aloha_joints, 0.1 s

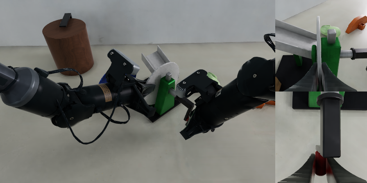R joints 23 93 -38 25 19 -39, 280 -145 54, 28 26 -93, 64 -77 -2, 13. L joints -38 112 -45 17 -41 -7, 349 -35 114, 59 -72 -38, -77 -64 1, 4. Camera 8 -15 451, 69 2 -72, 1 -100 -1
[-0.666, 1.949, -0.783, 0.289, -0.719, -0.126, 0.04, 0.404, 1.628, -0.671, 0.428, 0.328, -0.683, 0.13]

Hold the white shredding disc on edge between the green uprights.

[-0.666, 1.949, -0.783, 0.289, -0.719, -0.126, 0.00, 0.405, 1.626, -0.667, 0.522, 0.276, -0.781, 0.00]
